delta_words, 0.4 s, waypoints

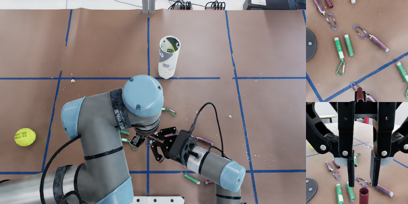R -7 710 137, -78 43 45, 50 0 87, 12. L -17 645 140, -1 100 0, 50 1 87, 22. Camera 795, 1 94 35, 100 -1 0

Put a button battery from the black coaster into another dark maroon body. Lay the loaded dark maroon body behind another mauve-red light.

R right 0 close 12 L right 1 up 10 away 2 tipaway 0 open 1
